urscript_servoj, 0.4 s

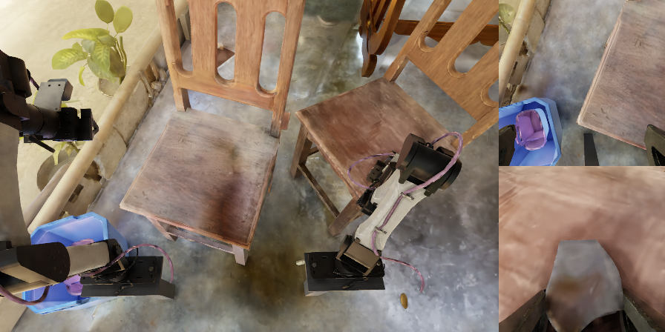R joints -33 120 17 77 3 1, 308 -519 513, 73 -53 -44, -59 -81 0, 48. L joints 13 73 91 -80 6 10, 270 355 815, 48 1 -88, 2 -100 0, 90. Camera -134 -44 1367, 47 -1 -88, -2 -100 0
servoj([-0.5777, 2.0955, 0.2959, 1.3475, 0.0472, 0.0255]) # right
rq_move(117) # right
servoj([0.2272, 1.2813, 1.5953, -1.3940, 0.1018, 0.1787]) # left
rq_move(0) # left

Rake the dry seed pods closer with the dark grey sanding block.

servoj([-0.5802, 2.1027, 0.3018, 1.3506, 0.0281, 0.0130]) # right
rq_move(240) # right
